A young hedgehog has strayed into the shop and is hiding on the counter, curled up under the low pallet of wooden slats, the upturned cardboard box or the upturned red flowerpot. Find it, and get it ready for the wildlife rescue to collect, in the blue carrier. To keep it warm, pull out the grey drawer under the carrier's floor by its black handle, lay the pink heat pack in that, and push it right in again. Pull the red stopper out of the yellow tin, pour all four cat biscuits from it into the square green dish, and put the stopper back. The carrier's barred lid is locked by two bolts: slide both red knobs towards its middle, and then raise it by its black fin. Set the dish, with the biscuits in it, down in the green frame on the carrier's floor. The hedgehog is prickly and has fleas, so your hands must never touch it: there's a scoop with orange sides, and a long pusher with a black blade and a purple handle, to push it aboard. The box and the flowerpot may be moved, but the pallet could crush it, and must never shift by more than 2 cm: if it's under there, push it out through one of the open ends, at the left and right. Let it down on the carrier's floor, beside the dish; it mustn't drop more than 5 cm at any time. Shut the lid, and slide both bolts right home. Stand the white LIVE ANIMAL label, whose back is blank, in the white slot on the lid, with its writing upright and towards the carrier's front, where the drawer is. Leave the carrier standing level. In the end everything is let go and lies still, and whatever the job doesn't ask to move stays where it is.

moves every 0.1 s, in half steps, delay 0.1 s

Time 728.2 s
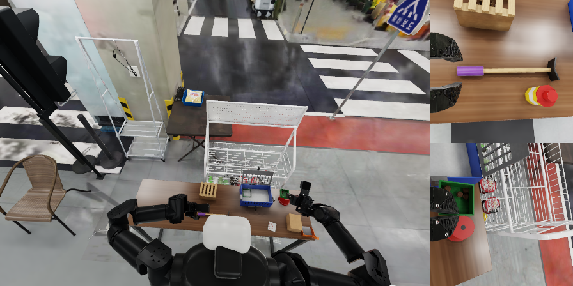C550 R632774378507579561598507480002e648697262 L485800352527595519496520402033e401708309

R395498527505490505498
R397500527505490503498
R395508525503490503498
R397510525503492503498
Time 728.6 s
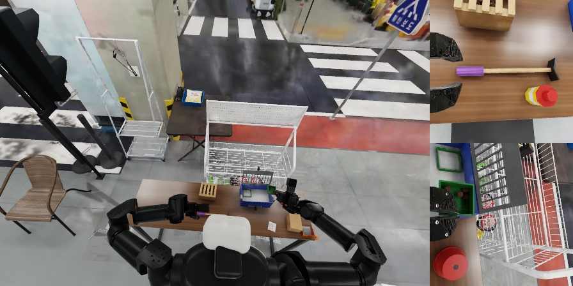C550 R611773384500577564599510487002e648687275 L485800352527595519496520402033e401708309

R396518523503492503498
R399524524505490503498e460468600
R401532526505490503498
R405540523503492503498
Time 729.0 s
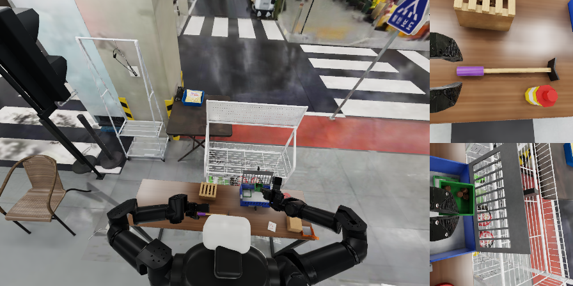C550 R590777390495575566599512493003e641679294 L485800352527595519496520402033e401708309

R430550519503494503498
R456554515
R485558508
R493554506
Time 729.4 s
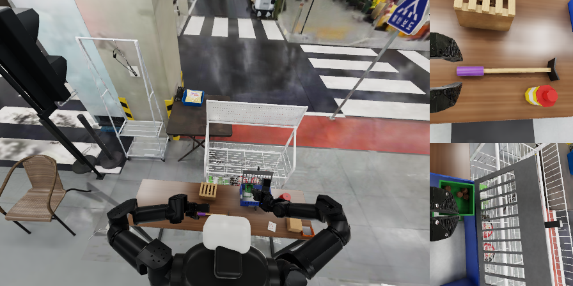C550 R578788392492574567599514497003e633682308 L485800352527595519496520402033e401708309

R501548506
R499542504
R499520506
R499502506
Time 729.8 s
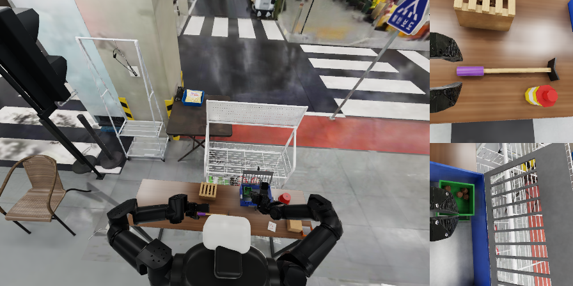C550 R578798392492574566599514497003e630687312 L485800352527595519496520402033e401708309

R498492509
R498492509
R498492509
R498492509
R497494507
R499496504
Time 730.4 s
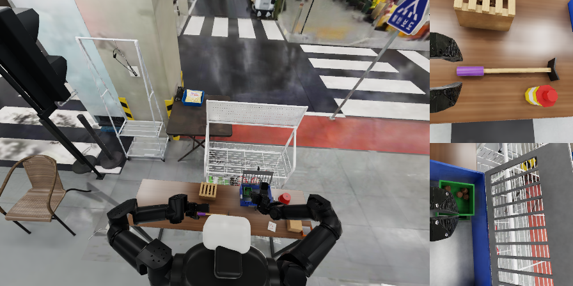C550 R578798393492574567599514497003e630688313 L485800352527595519496520402033e401708309

hold
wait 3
R500508502
R503518503500498500498
R502524500
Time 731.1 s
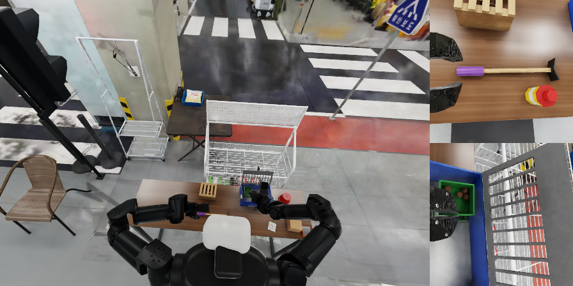C550 R578798394491573567599514497003e630688313 L485800352527595519496520402033e401708309

R503522497
R504514491
R509506486
R507506488494500493498
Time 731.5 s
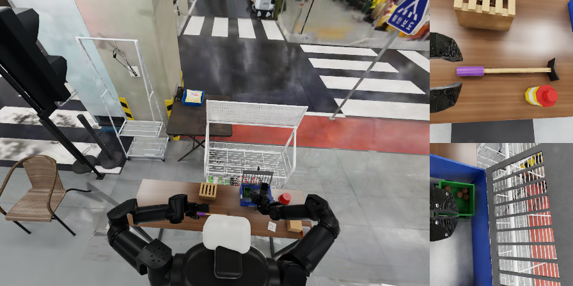C550 R578801393491573567599514498003e629690314 L485800352527595519496520402033e401708309

R501506496489500490498
R500506500485500487498
R500508500484500485498
R500506500486500485498
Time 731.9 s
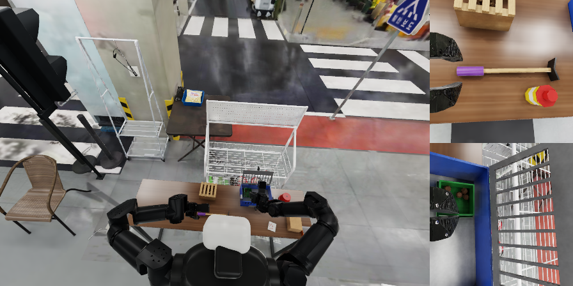C550 R579802393497580560600506497003e626687316 L485800352527595519496520402033e401708309

R500506500487500489498
R498508500492500494498
R498510500
R500510498498500499514
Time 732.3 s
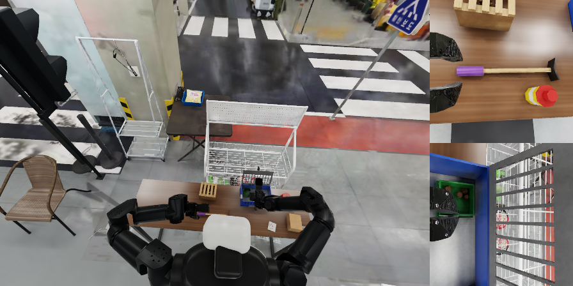C550 R578803393501583556600500497003e623685320 L485800352527595519496520402033e401708309

R501506498498500500514
R500502498500500500512
R501502498500500500505
R501504498
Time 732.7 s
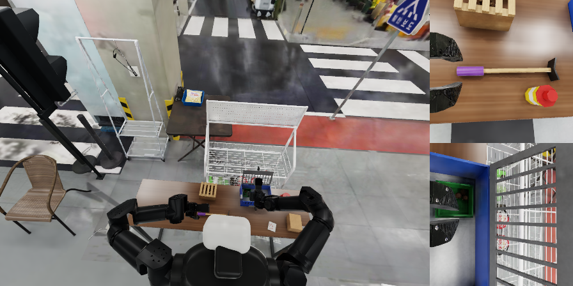C550 R578803394501583556600500497014e622685320 L485800352527595519496520402033e401708309

R501504496
R501502498
hold
R500486498
R500468498
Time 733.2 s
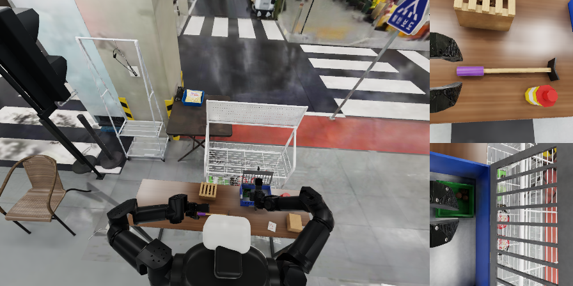C550 R578803393501583556600500497015e623685320 L485800352527595519496520402033e401708309

R500454498
R499452496
R500448490
R499444488
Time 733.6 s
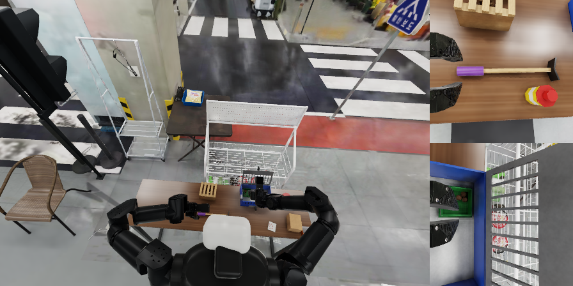C550 R578795392501583556600500497015e625680317 L485800352527595519496520402033e401708309

R497450488
R498460490
R499478494
R500492498
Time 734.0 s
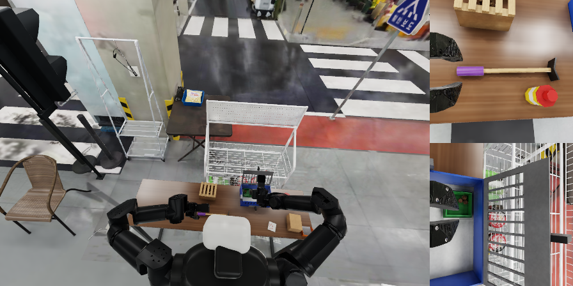C550 R578786390501583556600500498015e629675313 L485800352527595519496520402033e401708309

hold
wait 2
R502476491
R504454483
R529450464502508501530
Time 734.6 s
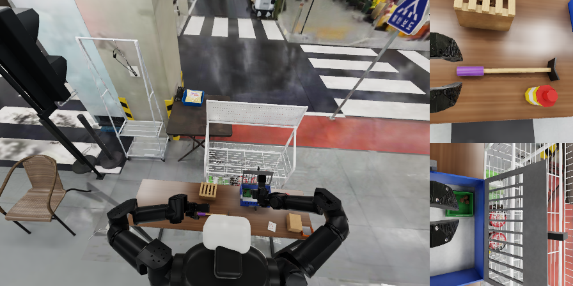C550 R579783388502583556600500497015e631674309 L485800352527595519496520402033e401708309

R554460444505516503530
R573482425503520505523
R574492423506520507509
R578498422506522507500
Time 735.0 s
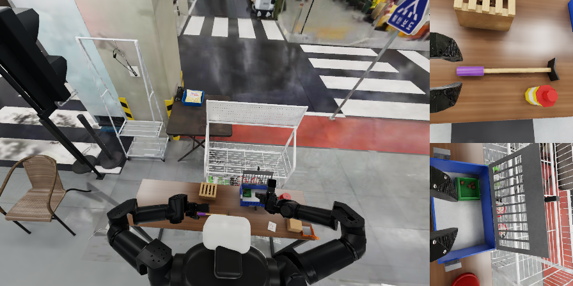C550 R591777377507581558599502486043e641679290 L485800352527595519496520402033e401708309

R576500420504522507500
R575498425504522507500
R577496428508522508500
R587490432510524506500
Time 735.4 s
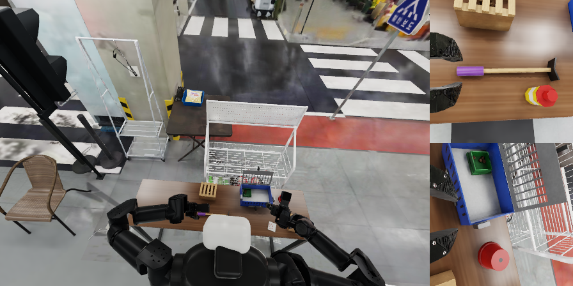C550 R607778360512580558595507471044e646705254 L485800352527595519496520402033e401708309

R590494427507524504500
R589494425505522505500
R590496421505522503500
R593496422505524503500
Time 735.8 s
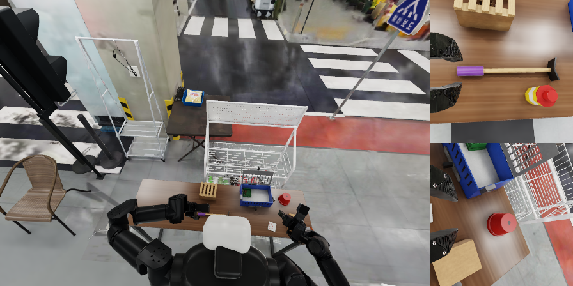C550 R624777345518578560589513457044e633715226 L485800352527595519496520402033e401708309

R590498421505524503500
R593498422505524503500
R592500420503524503500
R594500420505524503500
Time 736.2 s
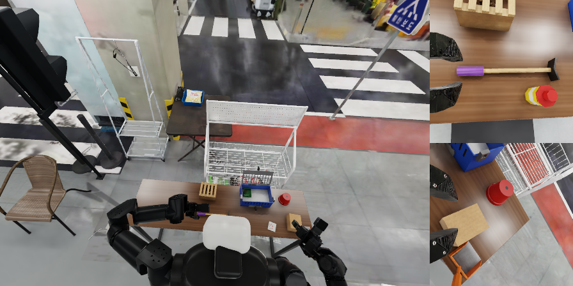C550 R641777330525577560580518443044e621713209 L485800352527595519496520402033e401708309

R594502418505522503500
R588514421503522503500
R583524427503522503500e461502476
R554534452502514501500e473512490
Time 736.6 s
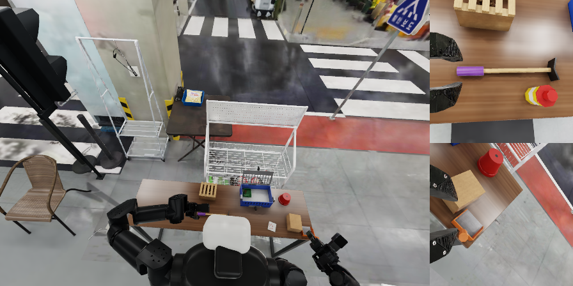C550 R658778315531575558570523432044e611710201 L485800352527595519496520402033e401708309

R531538474500508502500
R509524494
R505508497
hold
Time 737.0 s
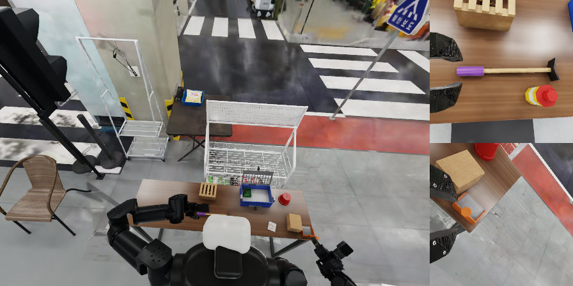C550 R664784309533576556566524429044e608712200 L485800352527595519496520402033e401708309

hold
R503512514 L508520506
R504524526501498498500 L513538509
R501520520 L509532502
R503518514 L506530501
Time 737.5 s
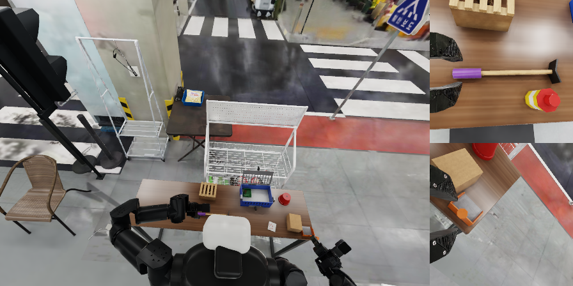C550 R665787312534575557567524429044e610714202 L486804354527594519497521402033e403710310

R508516515 L510530506
R506518515 L509532502
R505516513 L508526500
R504510507 L504518501
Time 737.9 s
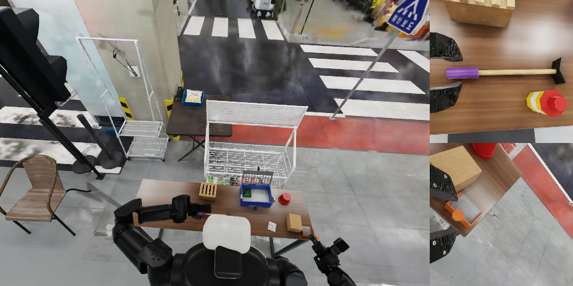C550 R666790315533575557567524430044e612717204 L488809355527594519497521402033e405713311

R503508505 L504516499
R505508505 L504516501
R504510507 L506516501
R506510507 L504516501
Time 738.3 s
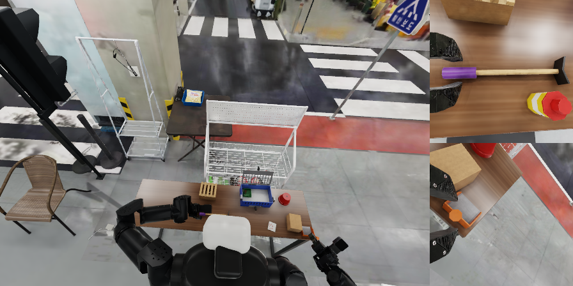C550 R666792316533575557567524430044e613718205 L489812355527594519497520402033e406714312

R506510507 L504516501
R503506505 L504514499
R500502502500500500460 L501508498500500500466
R500500500500500500460 L501504498500500500466
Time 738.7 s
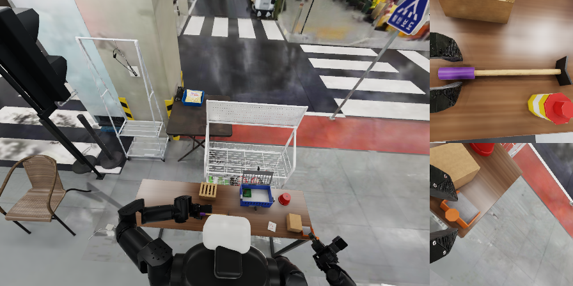C550 R667793317533575557567524430040e614719206 L489814356527594519497520402029e407715312

R500500500500500500464 L501502498500500500476
R500500500500500500483 L501502498500500500481
R500500500500500500483 L501502498500500500481
R500500500500500500483 L501502498500500500481
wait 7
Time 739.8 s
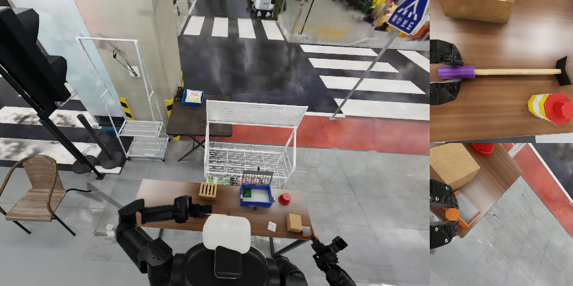C550 R667793317533575557567524430017e614719206 L489814356527594519497521402020e406715312

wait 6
R502474500 L491482506
R504450501 L481462515
R509412504 L443460530
R509392502 L416470536502502501490
R502380508501496496490 L388488537503502503490
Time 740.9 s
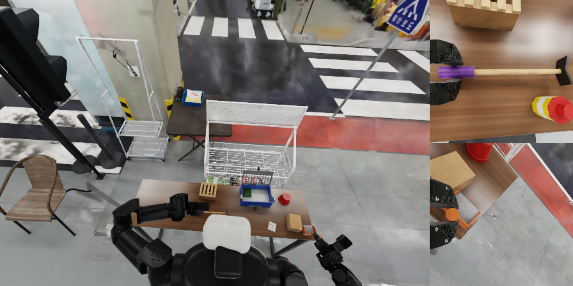C550 R667779318532575557566525429017e616713205 L480809359527595518495520402020e401709308

R492382510499492496490 L387494535503502503490
R461404528500482498490 L380498533501500504490
R438426542501476498490 L387494533501502504490
R412458552500470498490 L381494535
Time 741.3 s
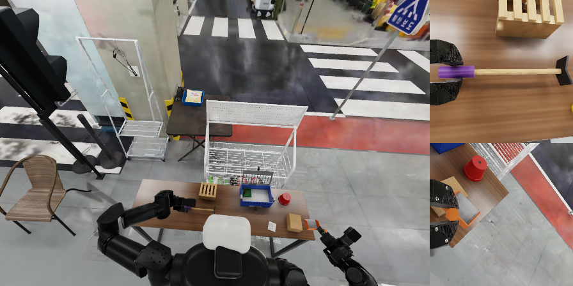C550 R662761322528575560572525435017e620706205 L461808364527595518492521402020e394703300

R404478556500468498490 L383494534501502504490e481490461
R398494557500466500490 L384496540e488496474
R397500558500466500490 L390498547500500502490
R395500560500464500490 L411502565
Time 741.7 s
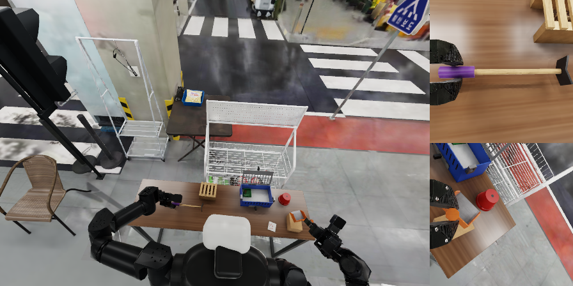C550 R640757334512575565586524455017e627703212 L437808372526595517489520403020e391701295

R397498560502464500490 L429502583501500504490
R399498559502466500490 L469498594
R397498558500466500490 L489498593
R397498558500466500490 L509500590
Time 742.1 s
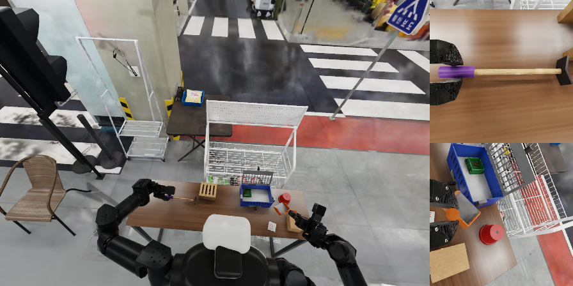C550 R622757345498575566594524475017e635702222 L429809385524596516488520403020e395704302

R400500557500468500490 L511500590
R400500557500466500490 L509498574e548530548
R400500557500466500490 L506496558e541524535
R403500558500468500490 L503500528
